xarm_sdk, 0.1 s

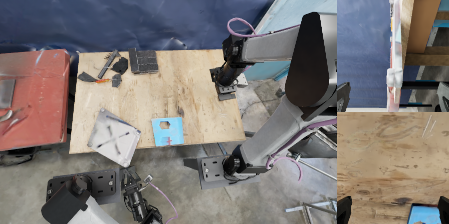R 307 -282 163, -2 -4 -100, -100 -6 3, 90. L 15 142 11, 97 24 -1, -1 -3 -100, 90. Camera 59 -3 750, 28 -9 -96, -12 -99 6
right.set_servo_cartesian([307.2, -281.8, 162.7, 178.5, -2.2, -86.5])
right.set_gripper_position(850)
left.set_servo_cartesian([15.0, 142.2, 10.8, -90.8, -1.3, -76.3])
left.set_gripper_position(850)

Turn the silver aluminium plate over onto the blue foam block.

right.set_servo_cartesian([309.1, -280.3, 161.8, 179.3, -1.8, -86.6])
left.set_servo_cartesian([14.5, 141.8, 9.6, -91.2, -1.4, -76.3])
